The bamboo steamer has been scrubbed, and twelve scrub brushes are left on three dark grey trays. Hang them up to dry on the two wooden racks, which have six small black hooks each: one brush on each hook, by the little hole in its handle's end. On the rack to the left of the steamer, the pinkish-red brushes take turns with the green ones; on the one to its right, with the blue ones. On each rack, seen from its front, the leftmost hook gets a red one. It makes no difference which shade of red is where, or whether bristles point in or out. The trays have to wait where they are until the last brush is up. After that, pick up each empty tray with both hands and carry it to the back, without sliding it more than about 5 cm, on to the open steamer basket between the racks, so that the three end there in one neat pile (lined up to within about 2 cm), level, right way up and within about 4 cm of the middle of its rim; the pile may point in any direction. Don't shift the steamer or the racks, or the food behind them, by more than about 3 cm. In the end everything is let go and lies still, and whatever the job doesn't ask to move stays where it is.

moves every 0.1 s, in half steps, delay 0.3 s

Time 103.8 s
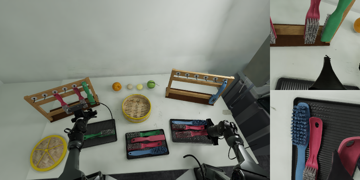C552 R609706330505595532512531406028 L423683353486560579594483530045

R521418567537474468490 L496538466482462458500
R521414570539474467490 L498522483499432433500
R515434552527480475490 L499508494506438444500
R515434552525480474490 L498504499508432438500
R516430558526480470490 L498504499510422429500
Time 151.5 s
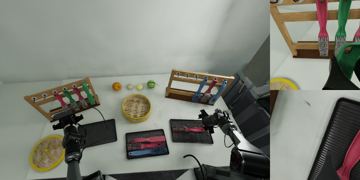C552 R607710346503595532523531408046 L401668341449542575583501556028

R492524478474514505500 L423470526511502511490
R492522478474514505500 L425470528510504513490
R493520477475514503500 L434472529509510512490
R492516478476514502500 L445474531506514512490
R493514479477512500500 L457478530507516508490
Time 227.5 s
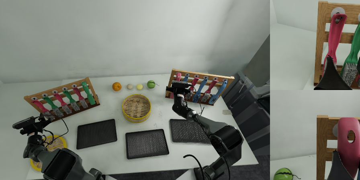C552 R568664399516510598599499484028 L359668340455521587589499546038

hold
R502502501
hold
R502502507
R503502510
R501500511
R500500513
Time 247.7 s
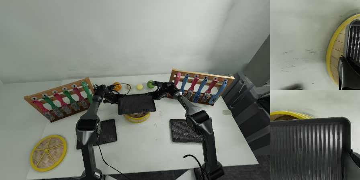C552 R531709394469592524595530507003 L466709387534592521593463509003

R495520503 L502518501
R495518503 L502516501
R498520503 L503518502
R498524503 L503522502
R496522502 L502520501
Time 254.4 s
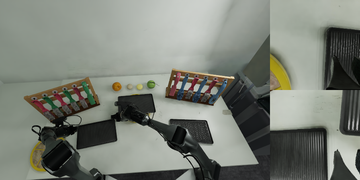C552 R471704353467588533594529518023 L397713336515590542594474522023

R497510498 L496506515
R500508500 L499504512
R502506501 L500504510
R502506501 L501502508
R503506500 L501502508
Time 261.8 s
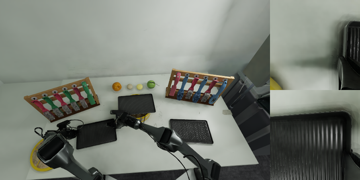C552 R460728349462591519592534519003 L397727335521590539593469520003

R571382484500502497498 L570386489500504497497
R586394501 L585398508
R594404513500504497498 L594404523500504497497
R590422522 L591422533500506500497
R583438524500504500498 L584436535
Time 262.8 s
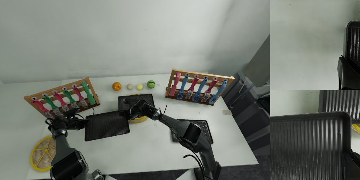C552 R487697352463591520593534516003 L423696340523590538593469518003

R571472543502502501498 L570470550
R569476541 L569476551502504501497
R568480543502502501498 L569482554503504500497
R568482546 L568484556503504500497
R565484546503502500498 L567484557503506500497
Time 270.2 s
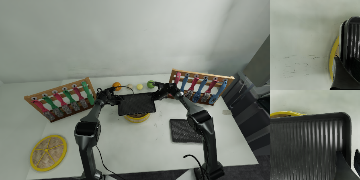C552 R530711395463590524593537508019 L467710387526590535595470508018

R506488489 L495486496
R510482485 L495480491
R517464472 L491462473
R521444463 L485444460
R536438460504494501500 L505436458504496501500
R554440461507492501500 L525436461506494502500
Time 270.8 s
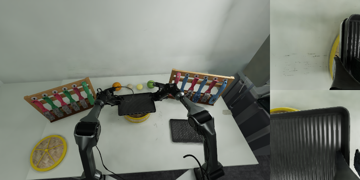C552 R532710391463590522593536507019 L467710384526591533595470509018

R564450461507490501500 L541444464508494503500
R570464463506492499500 L559458467505498504500
R573472465506492499500 L568466472505500504500
R576478468506494499500 L571470477505500504500
R577482469506496499505 L573474478506500502505
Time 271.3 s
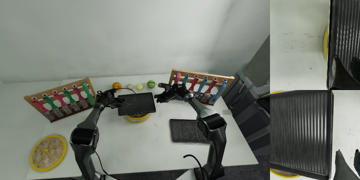C552 R542701382463590521593535513019 L472702374523592532596473510018

R579484470504498501505 L576476481508500503505
R578484472506498502500 L575478482508502503500
R577488474507500501500 L577480486509500502500
R577490474507500501500 L578480488509500502500
R578492475507502501500 L580480492510500500500
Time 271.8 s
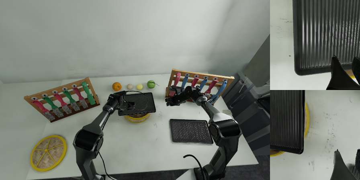C552 R559700374463591521593534515023 L487701367520593530597477508023

R580492476509504502500 L580484492510500500500
R580494476509504502500 L580486492510500500500
R578494478510504500500 L580486492510498500500
R579496480510506500500 L582488493511498499500
R580498479510508500500 L583488491512498497500
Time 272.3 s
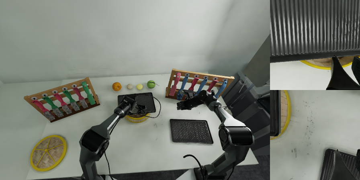C552 R576701367463590522593534514023 L503701363517593532598481505023

R580498479510510500500 L583490491512498497500
R582500480511510499500 L585490492514498495500
R582502480511510499500 L586488494513496493500
R580502482511512499500 L585490492513496493500
R580504482511512499500 L586490494513496493500
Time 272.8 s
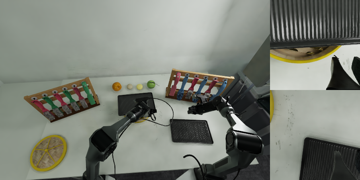C552 R593703360464589527593535510023 L519704358514592535599484504023

R583506481511512499500 L585492492515496491500
R583506481511512496500 L585492492515496491500
R583510481510512497500 L584494490513500490500
R582514480510514497500 L586496491510506490500
R576516481508512499500 L579496490507508491500
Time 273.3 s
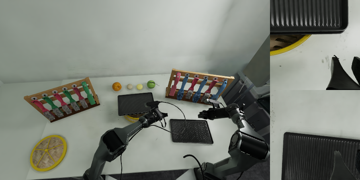C552 R609706354466588533594535503023 L535707355514590541598483504023

R555514488506508499500 L561490497506506489500
R543516490503506500500 L548492497505506491500
R535518491503506500500 L542492498503504492500
R532520492 L541494499505504494500
R528518494502504501500 L538492497505504494500
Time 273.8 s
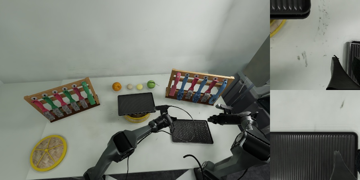C552 R622709349469587539594534498023 L548711352517589543598481499023

R524514496 L532490497503504492500
R521512496502504501500 L527486501503502492500
R520510498 L526484503505502491500
R518508499 L527484501505502491500
R518508499502504501500 L528484499505502491500
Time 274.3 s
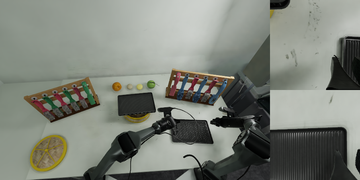C552 R627713347470587539594535496023 L553714350518589542598482497023

R516508500 L529484502505502491500
R512504501 L525480504505502491500
R509502505 L519476508505502491500
R506500505 L517474508505502491500
R506500505 L515474507505500491500
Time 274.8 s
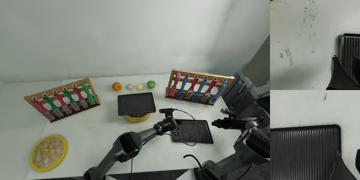C552 R629715345469586540593536494023 L555716349518589542598482496023

R506500505 L515474507505500491500
R506500505 L516474505505500491500
R506500505 L513478505503502492500
R505498504 L510482503504500495500
R503498502 L506486502
R503498502 L504490501
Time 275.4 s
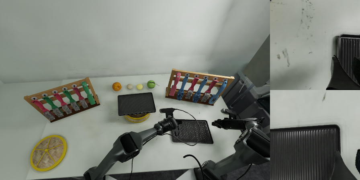C552 R630715346469586540593536494023 L556715350520588543598480495023

R503498502 L500494500
R503498502
hold
hold
hold
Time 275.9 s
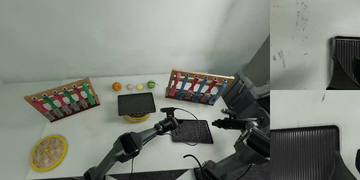C552 R630715346469586540593536494023 L558713350522587544597478495023

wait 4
R497508488494496501500 L498512480499500494500
R496516476489494501500 L497522465499502489500
R495518471486494502500 L501522463498502486500
R491522473485494503500 L508522471500502484500
R487524477485494503500 L510522480501502486500
R488524480485494503500 L508520486501500486500
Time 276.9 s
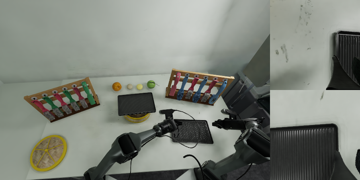C552 R631716344469587538593535494023 L556716346524587543597476495023

R488522483488494503500 L509518489501500488500
R487518487490496503500 L507514491500500490500
R485516493493496502500 L510512497501502493500
R485516496494498501500 L510512503
R487520497 L509514507
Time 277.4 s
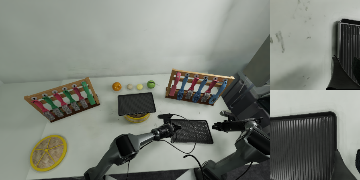C552 R630720341468590531593536494023 L556720342530585543595469496023

R487518497 L507516508
R488514496 L505514507
R488508496 L505510507
R489506494 L504506508
R489506494 L504504508
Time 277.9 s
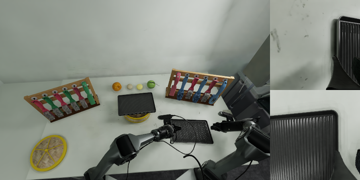C552 R629723342468590529593535494023 L557721342531585543594467495023

R489506494 L502504507
R492504497 L502502504
R494502498
hold
hold
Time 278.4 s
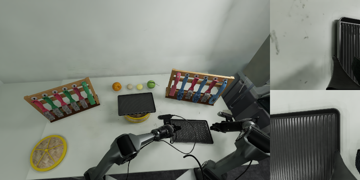C552 R628723341468590529593536494023 L558722343532584543594467495023

hold
hold
R495506503 L506508499
R488516506 L513518500499500502500
R484522508 L518524506
R485526509 L517524511500500500500
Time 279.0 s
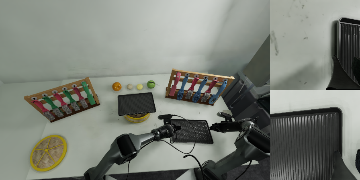C552 R628724341467590528593536494023 L558722343532584543594466495023

R489524511 L511522509
R491522511 L508520509
R493518509 L507516511
R495514506 L507514508
R498512503 L501512506
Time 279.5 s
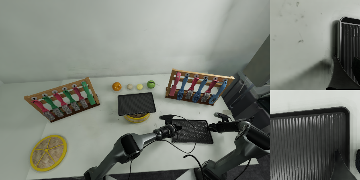C552 R625728342468590528593536493023 L561727345532584543594467495023

R502508501 L496514502
R504510501500498500488 L493518502498500503487
R508510503500500500488 L492522504499502504487
R502514501500498500482 L496522505499500504483
R496516499499498502488 L500520503499500502489
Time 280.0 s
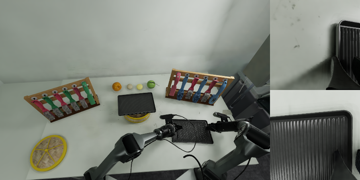C552 R625729343468590529593535493018 L562728347533584544594465495017

R490512497 L504518501
R490512497 L502516497
R488512496 L502518497
R488512496498496503498 L504518495
R488512496498496503498 L504518495
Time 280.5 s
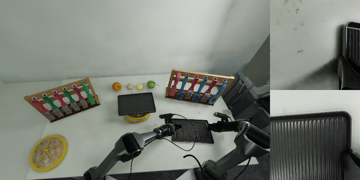C552 R626729344469590530594534493003 L562728348533584544594466496003

R488510496498496503498 L502518494
R500500500500500500498 L500500500500500500497
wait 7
R498494499 L498496499
R495488496 L497488498
R491470495 L491472493
R483454492 L485456490
R461422498 L462426493
R442402500502496501498 L442404496499498502497
R421398510 L422398502500496503497
R411404517 L411404507
R413420523500494500498 L413422511
R417434524 L419436513498496499497
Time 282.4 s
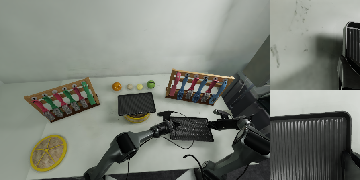C552 R619716344469590530594534493003 L554716348532584544594466496003

R429444523 L430448511
R430450524500496500498 L432454513
R428452527 L429456516501498498497
R429454529 L431458517
R428456530503496500498 L430460519501498498497
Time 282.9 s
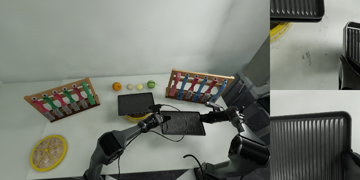C552 R603705350469591528594534495003 L538704352531584544594466499003

R429458533 L428462520
R429462533 L431464520501498498497
R427466535501496498498 L429468523
R425470538 L427472522501498498497
R428474537 L430476521
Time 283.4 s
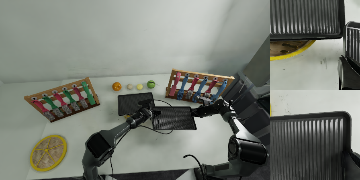C552 R588698357468591528594534497003 L523698357530584545594466501003

R428476537500496500498 L429476523501498498497
R426478539 L427478525
R429480539501496498498 L430478524501498498497
R429480539 L430480524
R428482540501496498498 L429482526
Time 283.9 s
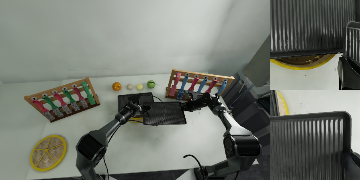C552 R572695365468591526594534500003 L507695364529584546594465504003

R431484540 L433484524501500498497
R430486541 L433486524
R430486544503498500498 L432486525501498498497
R433488544 L435486528
R435490548503498500498 L437490529
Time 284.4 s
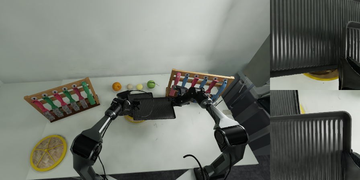C552 R557694373467591525594533502003 L492694371528584546594465507003

R436494549 L439494533502500497497
R439496549501498498498 L441496533
R446502547 L448502531
R457504542 L458504528501502498497
R466506537503500500498 L469504524
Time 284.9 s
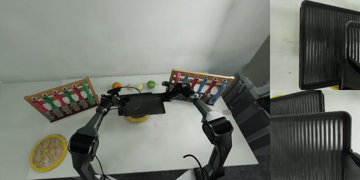C552 R541695382466591524594533505003 L476695378527584547593465509003

R474502533 L477500520
R481500528 L480498515
R488494521 L490494510501502498497
R495496519 L497496508
R499498517 L501498506
